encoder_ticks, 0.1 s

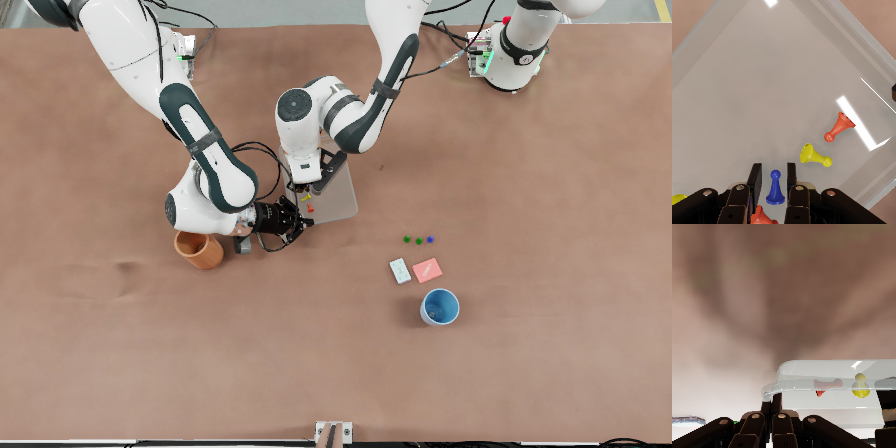R joints 29 41 3 -106 77 135 46, 488 -58 31, -16 73 -67, -98 -21 0, 4. L joints -70 47 13 -91 -14 136 -105, 369 -62 14, 0 0 -100, 82 -57 0, 25. Camera 866 32 1037, -35 -2 -94, 0 100 -2
2380,2512,2077,842,2924,3582,2568,4,1252,2582,2195,1016,1892,3591,851,25

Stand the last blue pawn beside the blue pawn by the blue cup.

2380,2512,2077,842,2924,3582,2568,0,1252,2582,2195,1016,1892,3591,851,0
